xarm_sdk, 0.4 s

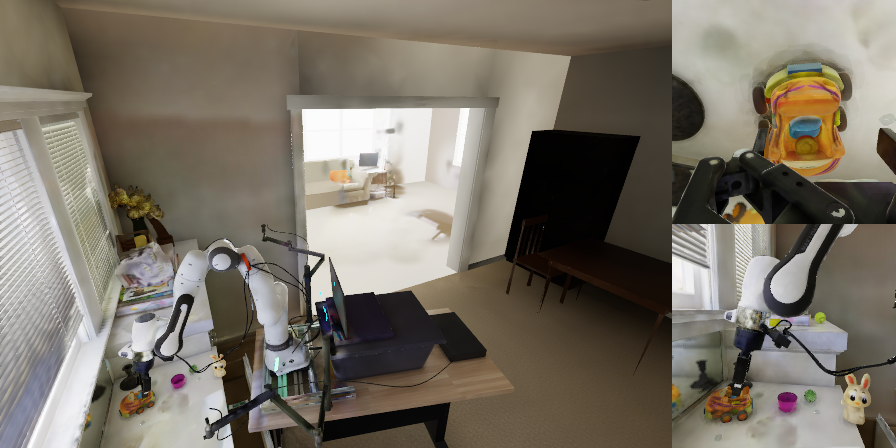R 571 132 -136, 20 14 -97, -54 84 0, 88. Camera -70 1235 1011, -16 -91 -37, -98 18 0
arm.set_servo_cartesian([570.6, 132.1, -136.0, 179.8, 14.2, -147.2])
arm.set_gripper_position(845)

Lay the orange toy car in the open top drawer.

arm.set_servo_cartesian([580.7, 129.1, -162.6, 180.1, 15.9, -146.3])
arm.set_gripper_position(848)
